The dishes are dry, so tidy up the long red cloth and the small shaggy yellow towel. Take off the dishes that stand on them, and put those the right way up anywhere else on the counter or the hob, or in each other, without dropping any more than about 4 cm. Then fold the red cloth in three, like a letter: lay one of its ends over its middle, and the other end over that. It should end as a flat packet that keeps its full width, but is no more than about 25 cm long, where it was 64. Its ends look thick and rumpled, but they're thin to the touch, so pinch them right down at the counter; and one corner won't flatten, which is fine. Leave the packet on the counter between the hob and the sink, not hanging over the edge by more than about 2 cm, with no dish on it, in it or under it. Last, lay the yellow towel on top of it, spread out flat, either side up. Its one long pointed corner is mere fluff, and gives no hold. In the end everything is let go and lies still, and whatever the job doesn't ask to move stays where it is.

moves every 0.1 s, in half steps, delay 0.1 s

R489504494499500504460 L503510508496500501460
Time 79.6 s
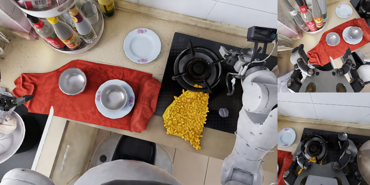C581 R589653318507558581599503490121e589666206 L404646284546559567581503441121e392651179

R480508489497500507460 L506518513492500501460
R474510486495498509460 L509522517490500501460e469464497
R474510486495498509460e523492491 L509522517490498501460e464454491
R476510485495500509460e530488487 L508528513488500504465
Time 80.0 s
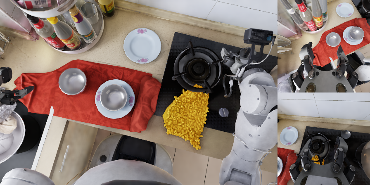C581 R585655316503560580599508490070e588667205 L406649287545562564582501442070e389647179

R482510485495500505460 L508526515488500504479
R476508485495498507476 L509524517490500501493e469460507
R480508489495498505490e523488492 L508516513492500501500e470458500
R478510489495498505500e531484489 L505524507490500503500
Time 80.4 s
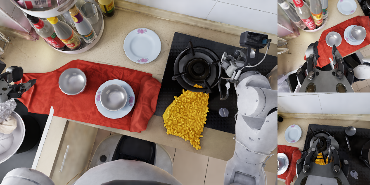C581 R580657313499563577599513490024e592666203 L407654291544567560582498443043e383641181

R484508486497500505500 L506524513490500503500
R478508485497500507500 L509524517490500501500
R474510486495498507500e523488491 L509522517490500501500e475468520
R472510486495498509500e531482489 L509522517490500501500e473464520
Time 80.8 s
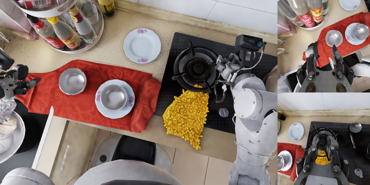C581 R576659310496565575598518490024e595664202 L409658293542572556582496443043e379637184

R482510485495500505500 L506526513488500504500
R480510485495498507500 L506524515490498501500
R480508489497498507500e523484492 L506518513492500501500
R482508489497500507500e529478492 L506518511492500501500
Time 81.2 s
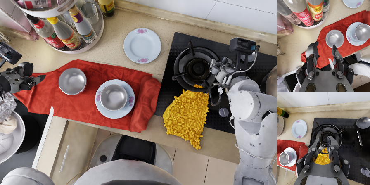C581 R571661307491568573597523491024e598662200 L410663296541576551583493444043e375632189

R486508486496500503500 L508518513492498501500
R478510485495498505500 L508520515490500503500e484474527
R474512486495498507500 L508522515490500503500e482470531
R474512486495498509500e517488493 L508524511490500501500
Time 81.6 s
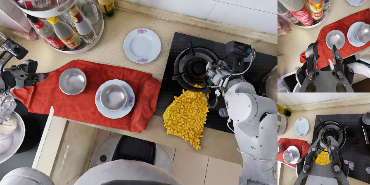C581 R567662305488569571596526490024e602660199 L412666299539579546583491445043e372628194

R471512484495498509500e521484493 L508524511490500501500
R482510485495500505500 L508522513490498501500
R484506488 L508516511492500501500
R480508489497500505500 L505516505492500501500
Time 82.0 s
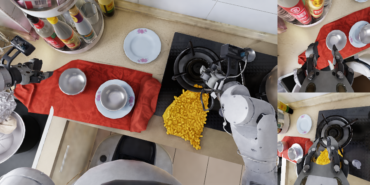C581 R562664302484571569594532490024e603659198 L413671301538583541584488446043e370624200

R476512485495498507500 L505518503492498501500
R473514484495498509500e507496495 L507518503490500501500
R473512484495500509500e509494495 L507518503490500501500
R478514485495498505500 L507518503490498503500
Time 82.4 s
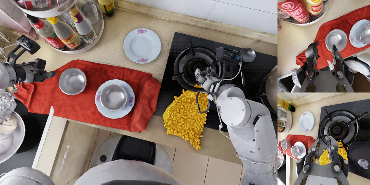C581 R557666299480572567592536489024e603659197 L414674302537586536584486448043e369621204

R476510485495498507500 L507520503490500503500
R476512485495500509500 L507520503490500501500
R480510487497498507500 L505514503492498501500
R480510487497498507500 L504514501492500501500
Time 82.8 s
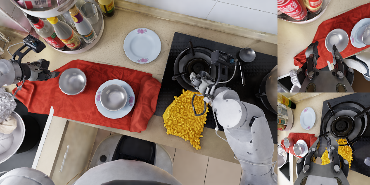C581 R553668296476573564591540488024e603660196 L415678302535589530585484449043e368618209

R478508487497500507500 L506516499492500501500
R474510486495500507500e500502498 L504518497492498501500
R474510486495498507500e499502496 L506518497490498501500
R476512485495498507500 L506518497490500503500
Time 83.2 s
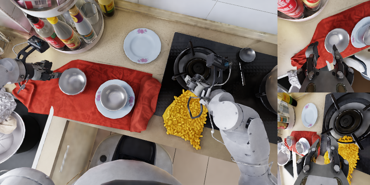C581 R548670294472573562589544488024e602661195 L416682302534591525585481451043e368615213

R476512485495500509500 L506518497490500503500
R473512484495500509500 L506518497490498501500
R480508489497500507500 L502516498492500501500
R482508489497498507500 L500508498
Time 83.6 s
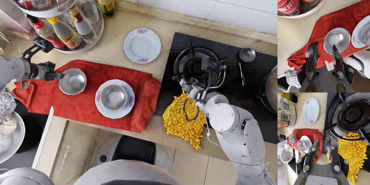C581 R544673291468574560587548487024e600663194 L418685301533593519586479453043e368611218

R478510487497498507500
R476510485497500507500
R473512484495500509500
R473514484495498509500
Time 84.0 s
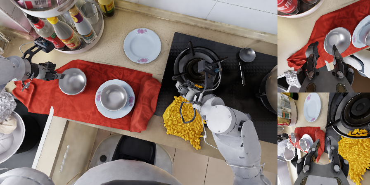C581 R540674289465573558584552486024e598665192 L418686301532593518586479453043e368611219

R475512483495500507500
R476510485495500507500
R480508489497498507500
R480510487497498507500
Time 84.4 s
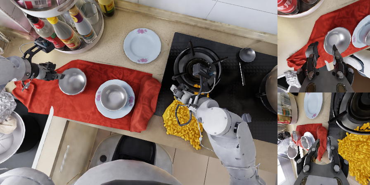C581 R535677286461573555582556485024e596667191 L418686301532593518586479453043e368611219

R478512487495500507500
R474512486495500509500
R473512484495498509500
R473512482495498509500
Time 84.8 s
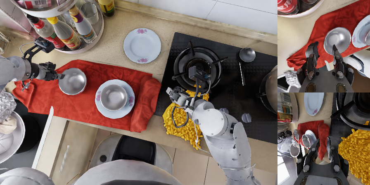C581 R531679283457573553579559483024e593669189 L418686301532593518586479453043e368611219

R476512485495500507500
R476512485495500507500
R480510487497498507500e476514487
R480510487497498507500e473516484
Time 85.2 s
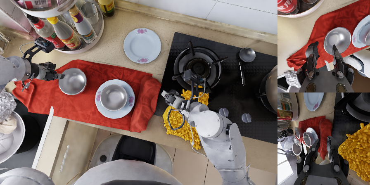C581 R526681280453572551576562482024e590671187 L418686301532593518586479453043e368611219

R478510487495500509500
R474510486495500509500
R476512485497500509500
R475512483495498509500
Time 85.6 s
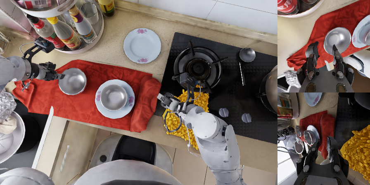C581 R522683278449571549573566480024e586673184 L418686301532593518586479453043e368611219

R475514482495498507500
R476512485495500507500
R480510487497498507500e474512486
R480510487497498507500e471512484
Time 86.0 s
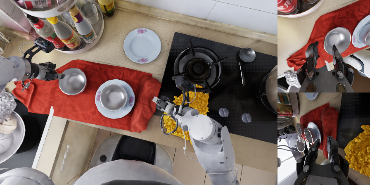C581 R518686275445570546570568479024e583675181 L418686301532593518586479453043e368611219

R478514487495500509500
R476514485495500509500
R478514485495500507500
R478514485495500507500
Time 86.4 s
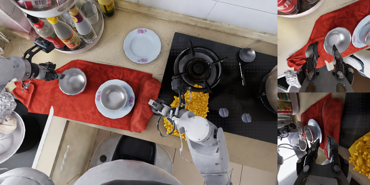C581 R513688272442568544566571477024e578677177 L418686301532593518586479453043e368611219

R475514483495498509500
R475514483495498509500e469508480
R482512489495500507500e469506484
R482510491495500507500
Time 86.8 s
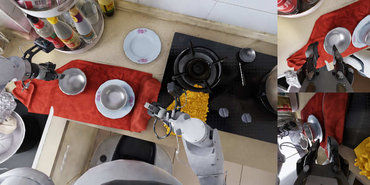C581 R509691269438566542563574476024e574678174 L418686301532593518586479453043e368611219

R484510490497500505500
R484510490497500505500
R484508490497498505500
R486508490497498505500
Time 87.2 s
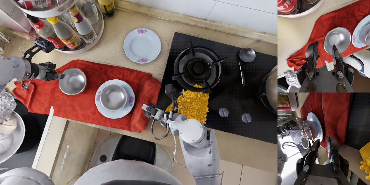C581 R506692267436565540560575474024e570678172 L418686301532593518586479453043e368611219

R487508492e476502485
R489506492499500504500e476502485
R489504494497500507500
R493506495
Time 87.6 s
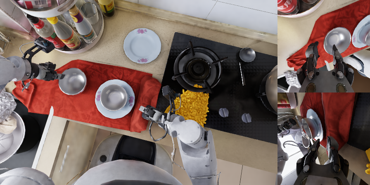C581 R504694266434564539558577473024e567679170 L418686301532593518586479453043e368611219

R493506497
R493504497498500502500
R491504495
R491504495498500502500
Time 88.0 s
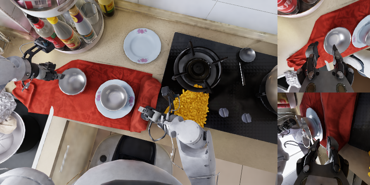C581 R503694265433564538557577472024e566679169 L418686301532593518586479453043e368611219

R491504495e482500491
R491504495499500504500e482500491
R491504495
R495506495
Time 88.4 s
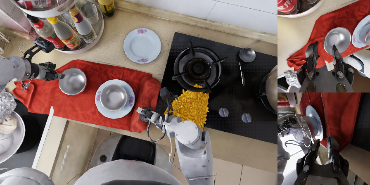C581 R501695264432563537556578472024e564679168 L418686301532593518586479453043e368611219

R493504495498500502500
R491504495
R493504497
R498502498
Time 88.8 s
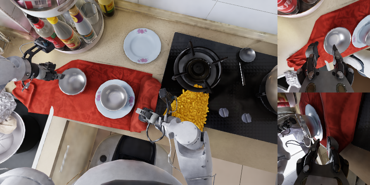C581 R500696263431562537555578471024e563679167 L418686301532593518586479453043e368611219

hold
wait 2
R496502501 L500502500
R494504503 L500506500
R493504505 L502508500
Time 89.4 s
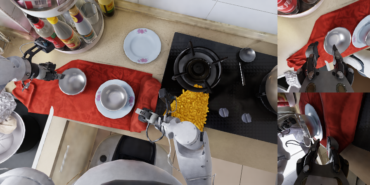C581 R500696263431562537555578471024e563679167 L418686301532593518586479453043e368611219

R493504505 L502508500
R493502505 L500508500
R495504505 L500508500
R495504507 L500508500
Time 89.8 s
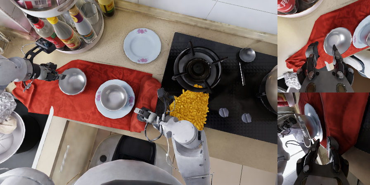C581 R498697264431562537555578471024e562679167 L418687301533593518586479453043e368610220

R495504505 L500508500
R493502505 L500508500
R493502505e484502502 L500508500
R495502505e482502503 L500506500
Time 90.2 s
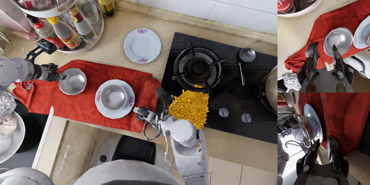C581 R497698265431562537555578471024e561679168 L418689301533593517586479453043e368610220

R493502505 L500506500
R495504505 L500508500
R495504505 L500508500
R493502505 L500508500
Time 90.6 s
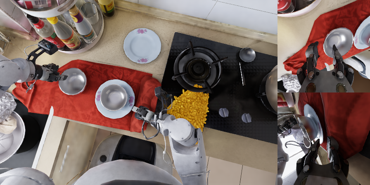C581 R496699266431562537555578471024e559679169 L419690301533593517585479453043e368609221

R493502505 L500508500
R493502505 L500508500
R495504507 L500508500
R495504507 L500508500
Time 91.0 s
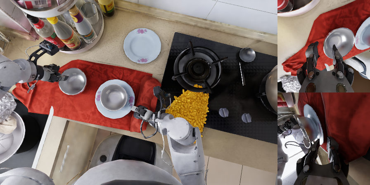C581 R495700266431562537555578471024e558679169 L419692301533593517585479453043e368609221

R493502505 L500508500
R491500505 L500508500
R493500505 L500508498
R493502505e482500503 L500508498
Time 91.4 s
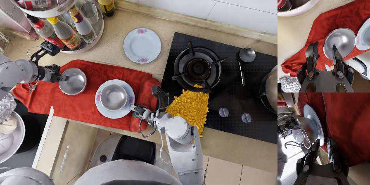C581 R493700267431562537555578471024e557679170 L419693301533593517585479453043e368608222

R493502505e482500503 L502508500
R492500503 L502508500
R495502505 L500508498
R493502505 L500508498
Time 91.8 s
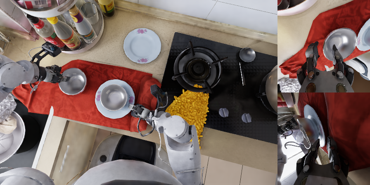C581 R492700268431562537555578471024e555680171 L420694301533593518585479453043e368608223

R493500505 L500504500
R493500505
R493502505
R491502505
